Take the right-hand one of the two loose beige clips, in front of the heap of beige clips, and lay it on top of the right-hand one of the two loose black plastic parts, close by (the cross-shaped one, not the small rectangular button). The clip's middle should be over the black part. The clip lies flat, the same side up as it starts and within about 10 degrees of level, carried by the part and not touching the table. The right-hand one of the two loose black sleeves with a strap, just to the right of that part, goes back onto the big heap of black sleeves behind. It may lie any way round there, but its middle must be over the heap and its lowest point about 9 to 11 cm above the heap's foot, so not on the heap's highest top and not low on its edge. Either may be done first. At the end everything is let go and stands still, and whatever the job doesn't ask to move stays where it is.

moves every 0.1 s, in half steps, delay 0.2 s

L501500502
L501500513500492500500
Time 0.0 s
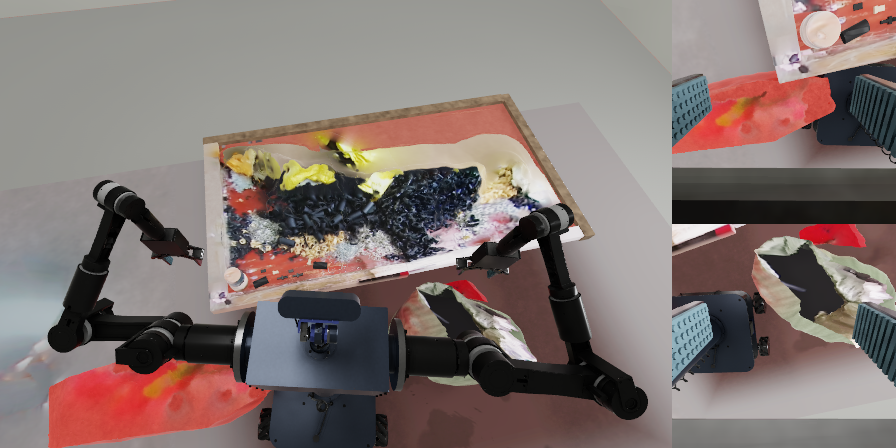C562 R611767348498600504599503489086 L381769359501600499600499496086

L504502526501486502500
L509506537499484503500
L513510549500480504500
L521514558500474504500
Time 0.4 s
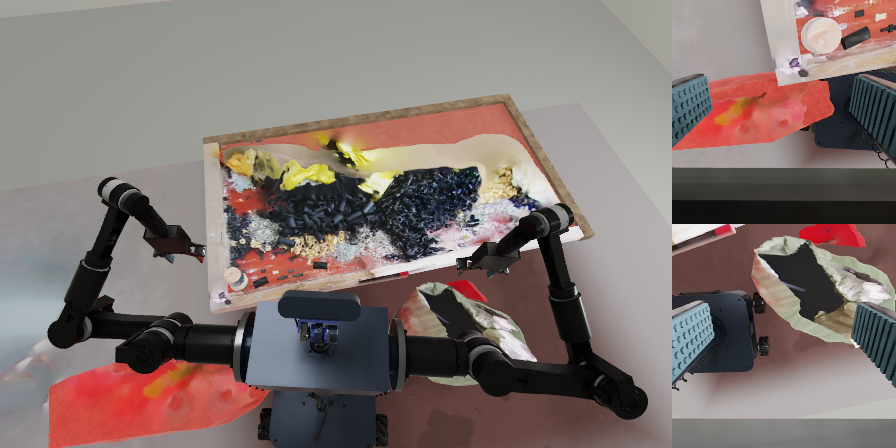C562 R611767348498600504599503489085 L382769362499600499600501502085

L528518564502472504500
L536526572502470506500
L546534576502466506500
L558542578502466506500
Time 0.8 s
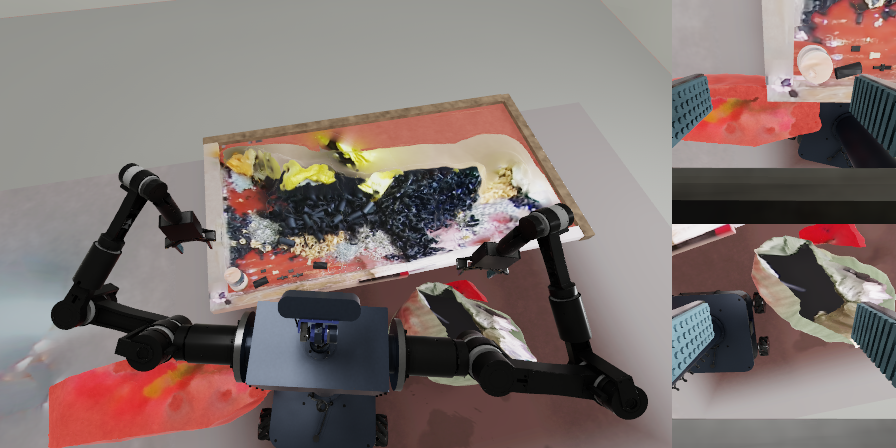C562 R611767348498600504599503489085 L387773375496600499598504521085

L570552577502466506500
L582562575503464503500
L592570568503464503500
L604578559503464503500
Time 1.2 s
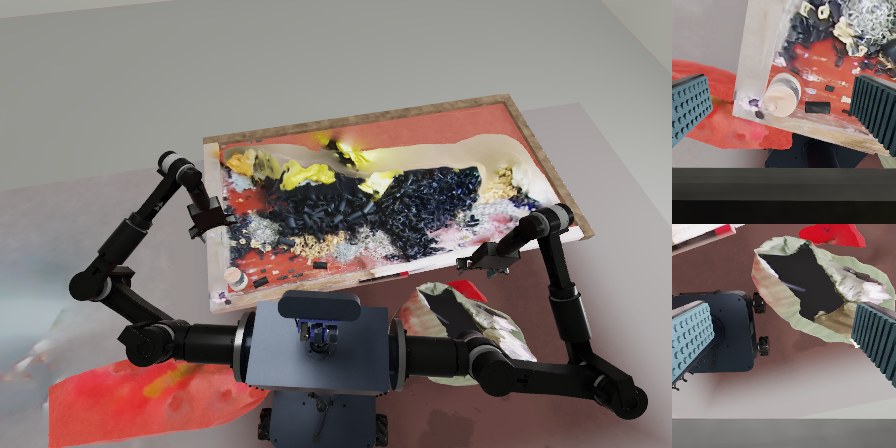C562 R611767348498600504599503489085 L401783391492600500588507546085

L615586549504464500500
L623590537504466498500
L626592524504468498500
L629594510504468498500
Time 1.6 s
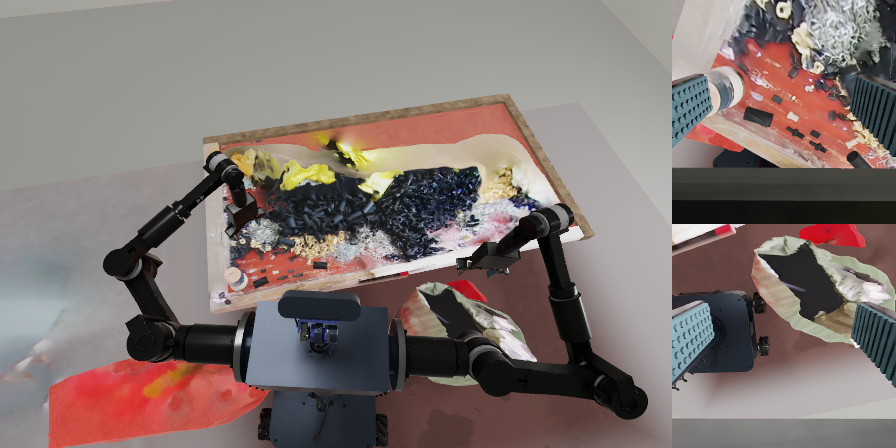C562 R611767348498600504599503489085 L423800403491600501572506569085

L632592496503468497500
L630586484502470495500
L626582475501472493500
L618574467500476494500
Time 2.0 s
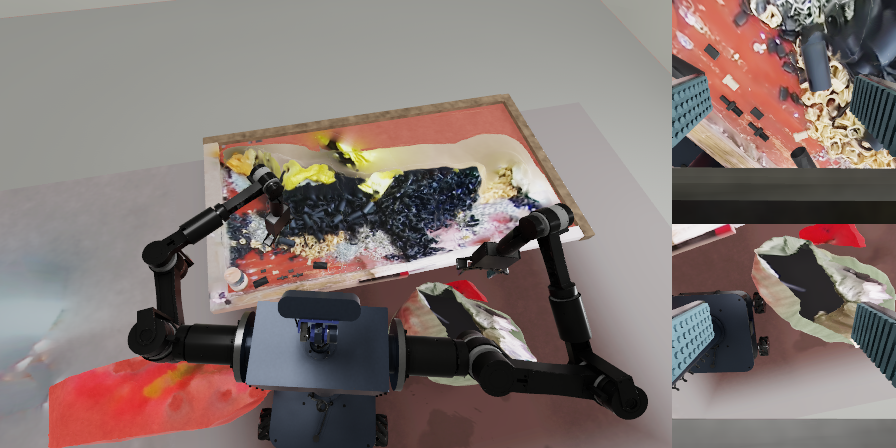C562 R611767348498600504599503489085 L451819404493600501553503585085

L606564464500478494500
L595554462500480494500
L580544463500482496500
L563534468498486496500
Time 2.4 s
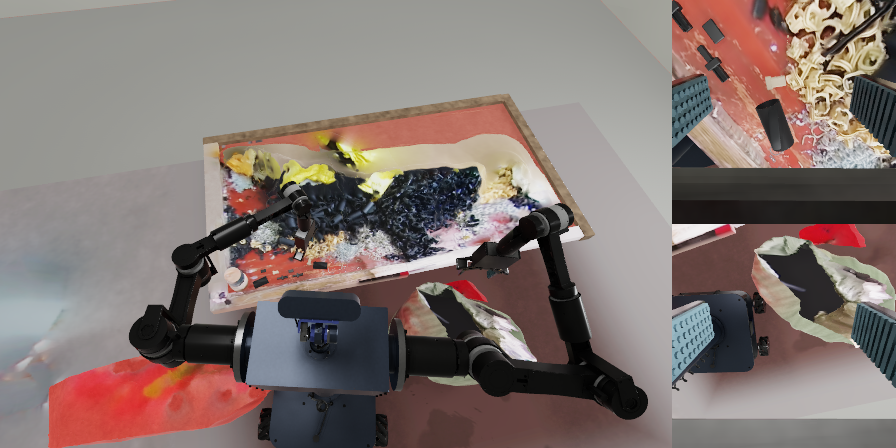C562 R611767348498600504599503489085 L475834396497600500537501593085

L545524478498490496500
L524514490499492498500
L506504500
L498500505
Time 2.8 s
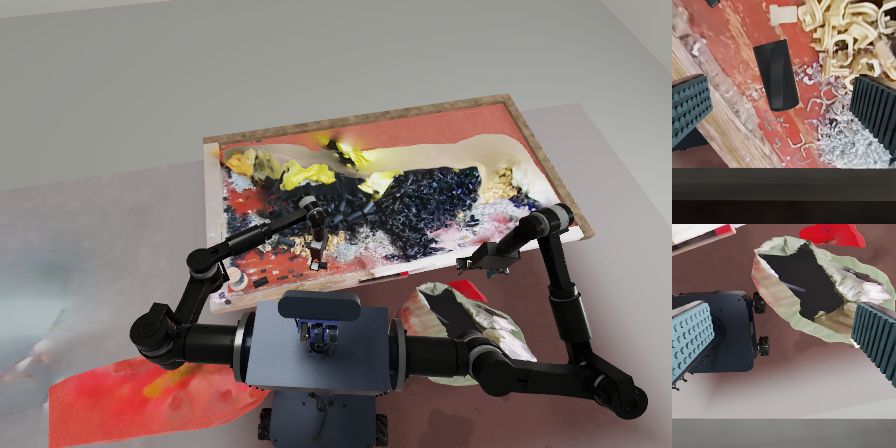C562 R611767348498600504599503489085 L487840390500600500529500596085

L496500506
L495500504
L497500503
L496500506
L497500503
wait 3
L500504500500500500462
L497508499500500500462
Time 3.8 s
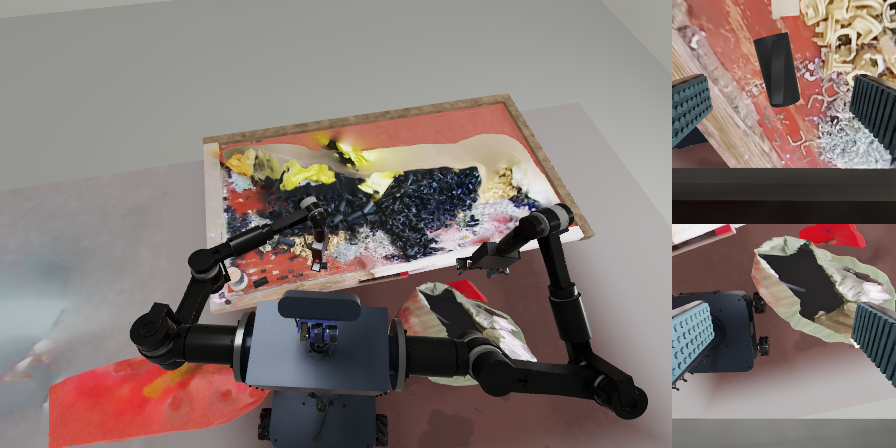C562 R611767348498600504599503489085 L488840389500600499528500596085

L497514499500500500471
L496518500500500500491
L495522498500500500507
L495524498
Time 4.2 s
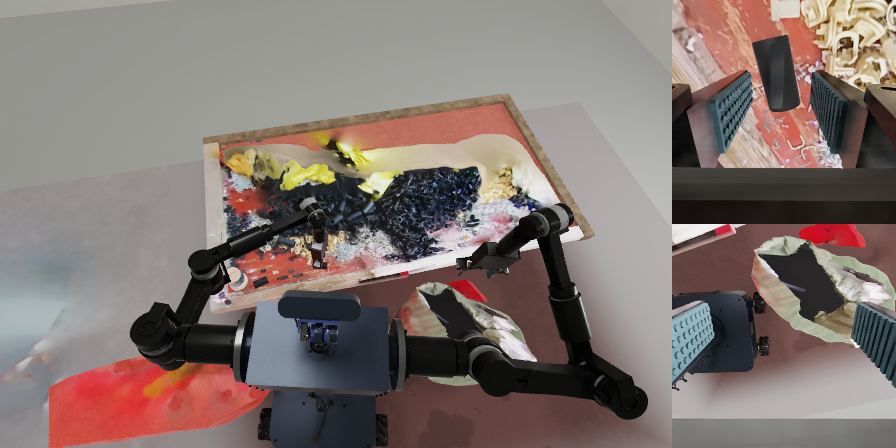C562 R611767348498600504599503489085 L488842390500600500528500596042

L497526499
L498526501
L498526501
L499526498
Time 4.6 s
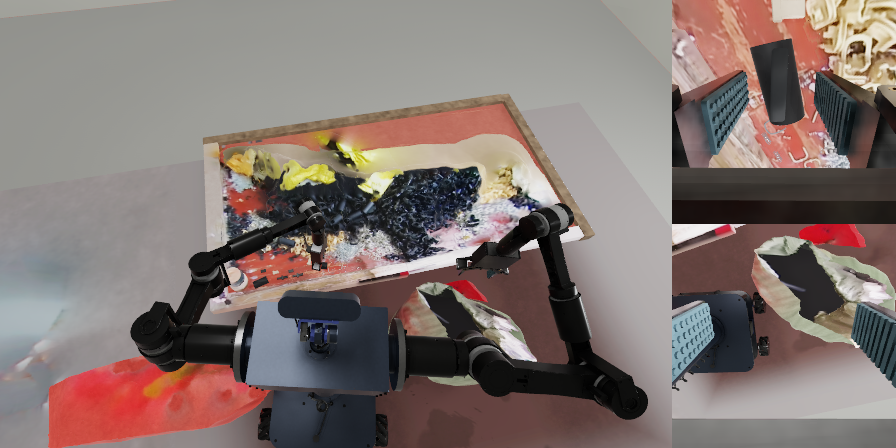C562 R611767348498600504599503489085 L487847389500600500527500596045

L501520497
L502514499
L500506500500500500478
L498500501500498500478
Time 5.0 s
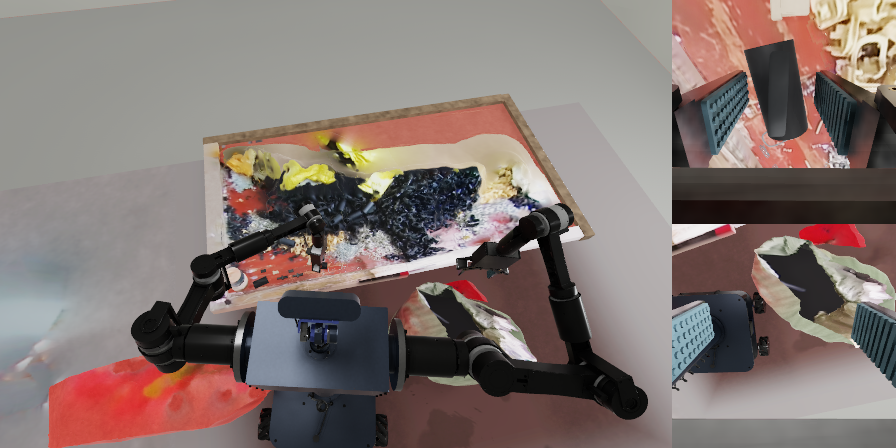C562 R611767348498600504599503489085 L487852389500600500527500596045

L500500500500500500485
L500500500500500500495
L500500500500500500495
L501500502502500499495
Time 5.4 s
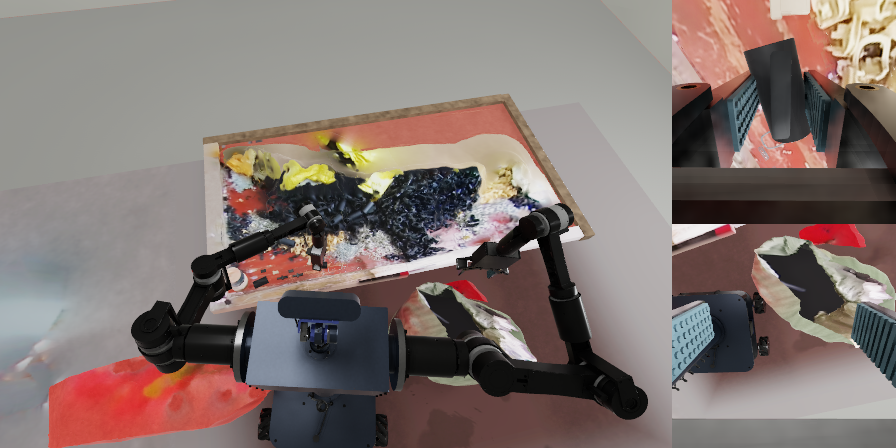C562 R611767348498600504599503489085 L487853389500600500527500596029

L500490500500500500505
L500480500
L500476500
L499474503
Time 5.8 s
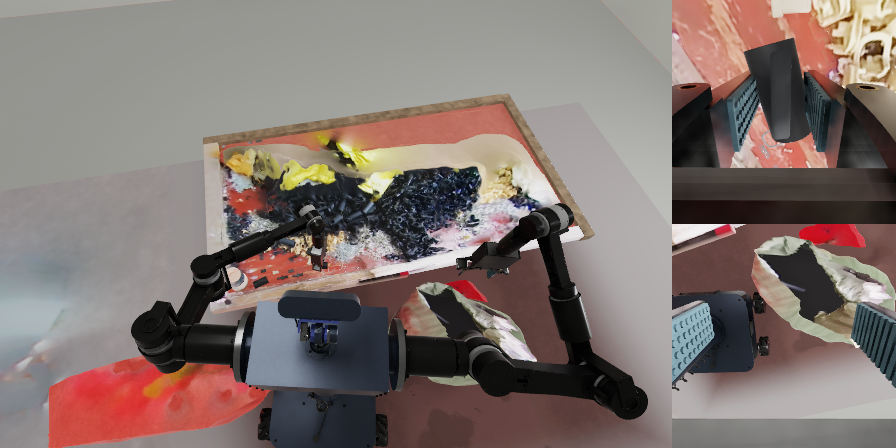C562 R611767348498600504599503489085 L487852389500600500527500596029

L499474503
L501476502
L500476504
L500476506
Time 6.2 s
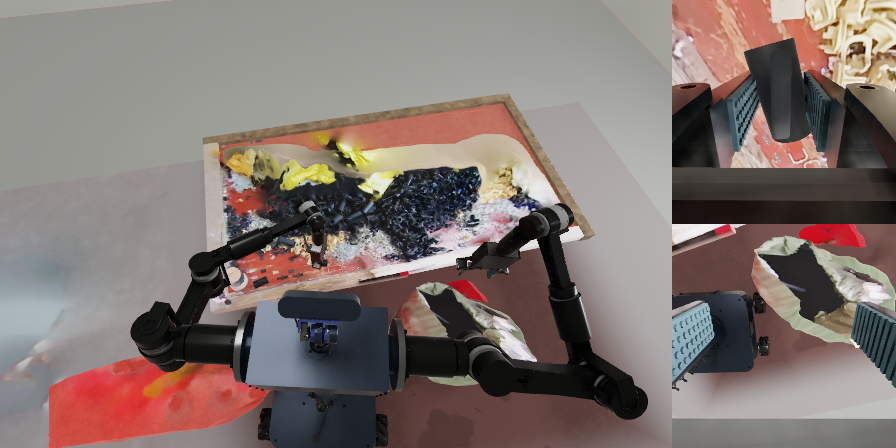C562 R611767348498600504599503489085 L487846390500600500527500596029

L499476509
L499476509
L499476509
L500476511
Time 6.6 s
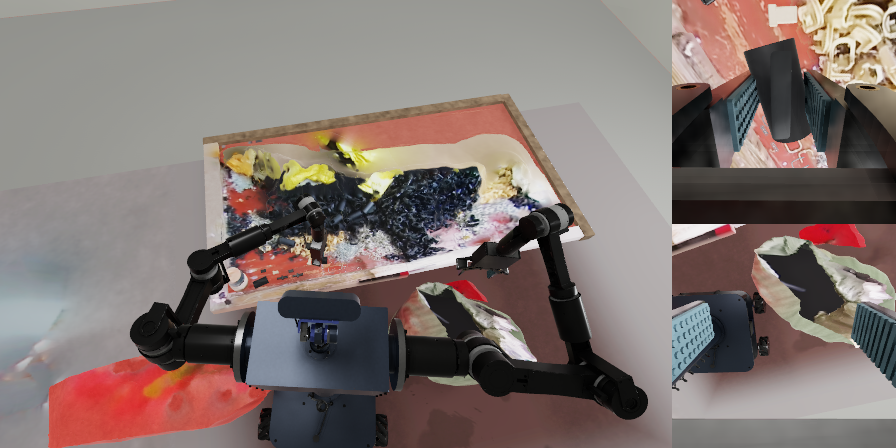C562 R611767348498600504599503489085 L487841391500600500527500596029

L498478512
L498478512
L500478511
L500478511
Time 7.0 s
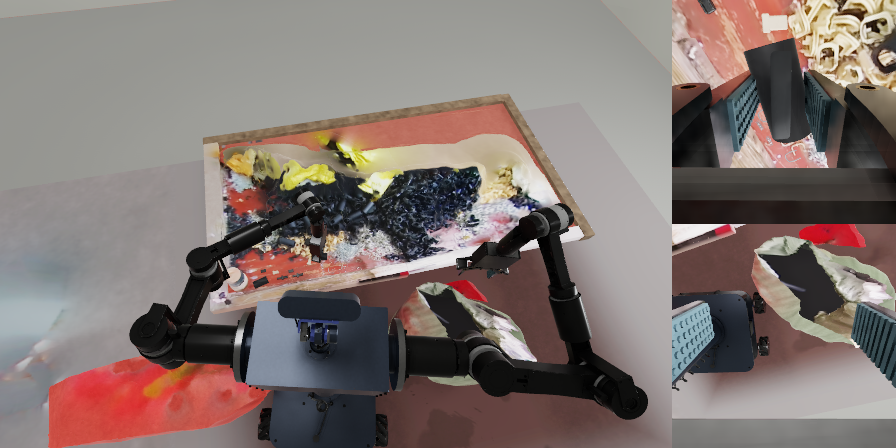C562 R611767348498600504599503489085 L486837393500600500527500596029

L501486508
L501496502
hold
hold
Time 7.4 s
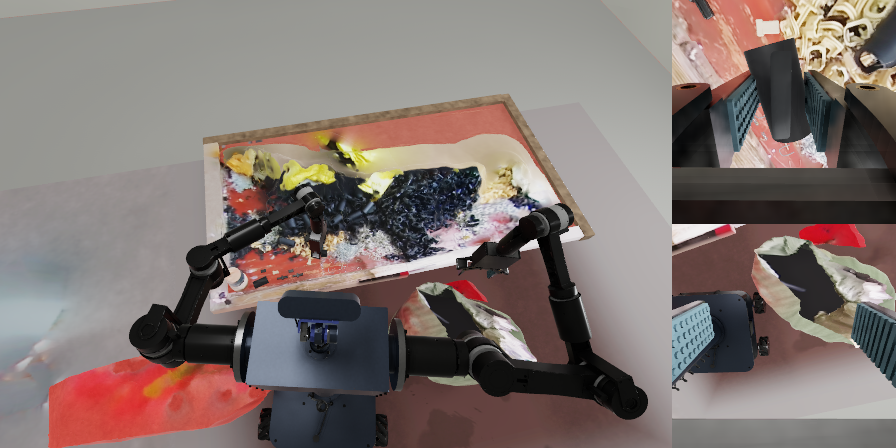C562 R611767348498600504599503489085 L486833395500600500527500596029

L501498513502500499500
L506494547507500495500
L509486587511500491500
L509476619515500490500
L503468641520500490500
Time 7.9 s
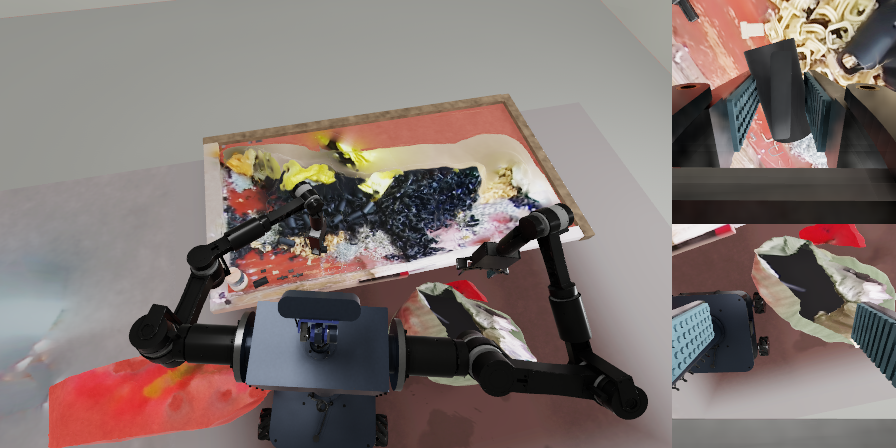C562 R611767348498600504599503489085 L487832402502600502527497596029

L494460649524498490500
L484454642525498492500
L477454624522500495500
L476460596518500497500
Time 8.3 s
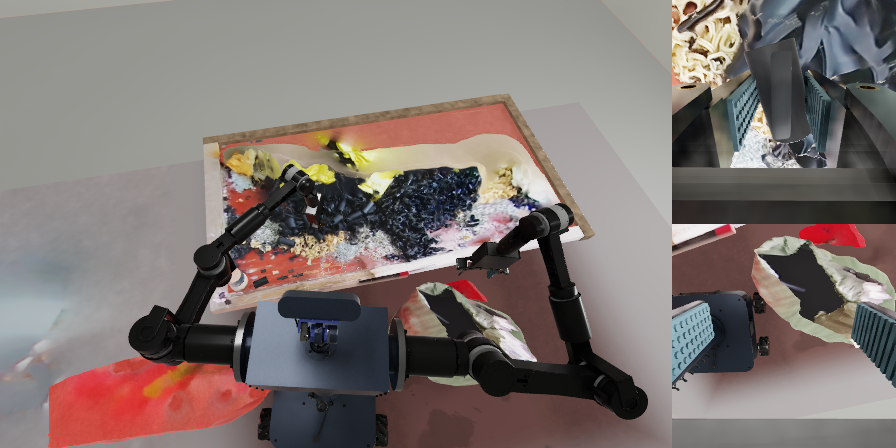C562 R611767348498600504599503489085 L486825431510598518527480594029

L485474558510498498500
L494490522
hold
hold
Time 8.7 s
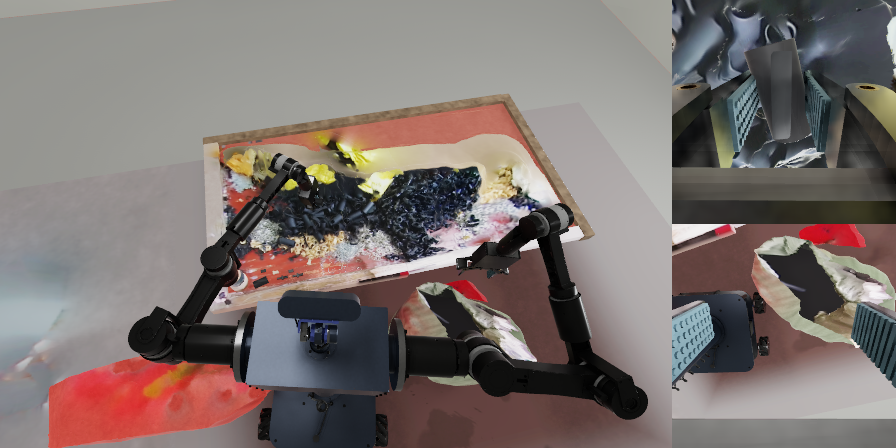C562 R611767348498600504599503489085 L482819448511595528526470592029

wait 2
L500508500
L500516500
L500520500
L499520498
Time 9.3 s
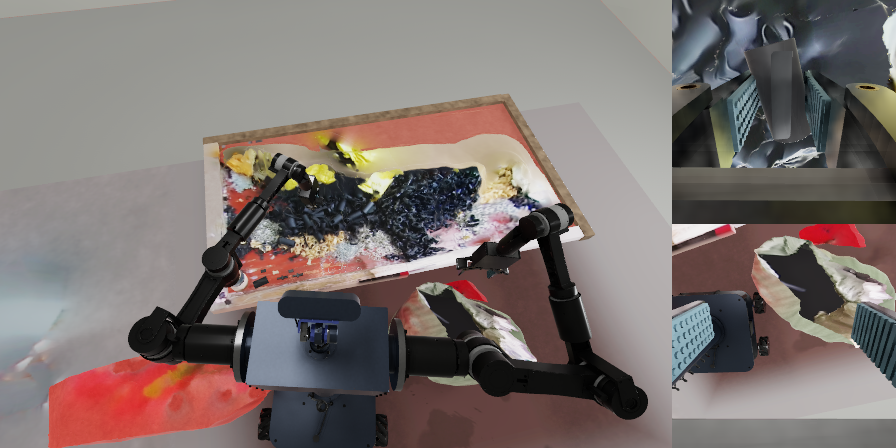C562 R611767348498600504599503489085 L483819449512595528526470592029

L500520500
L500520500
L502516499
L500510500
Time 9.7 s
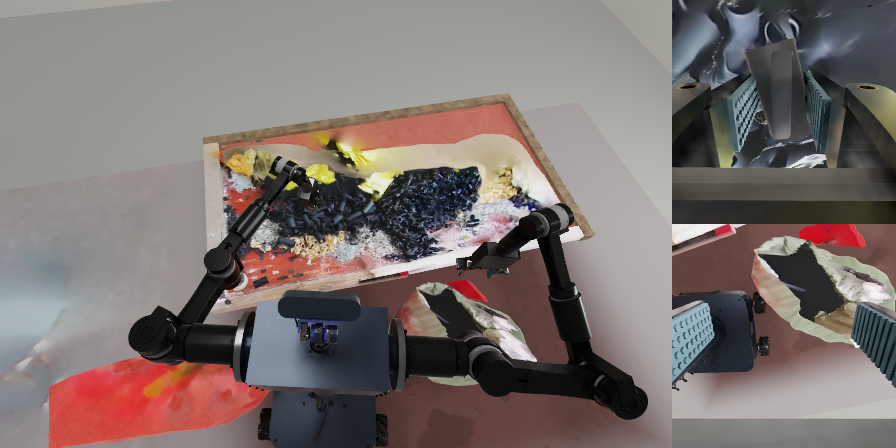C562 R611767348498600504599503489085 L483823449512595528526470592029

L500508500
L500508500
L500508500
L500508500
